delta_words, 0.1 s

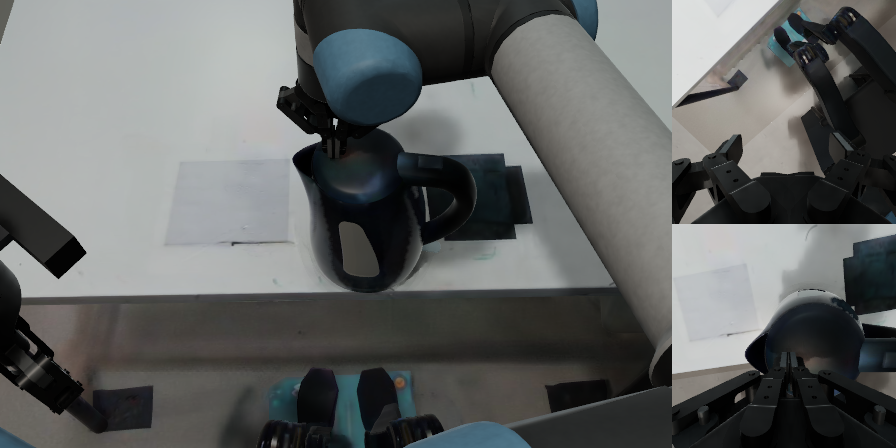R -2 645 506, 0 100 0, 99 0 -12, 1. L -250 548 205, 2 100 5, 78 1 -63, 85. Camera 874, 0 85 52, 100 0 0

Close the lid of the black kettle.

R up 20 near 3 tipaway 0 open 40 L right 0
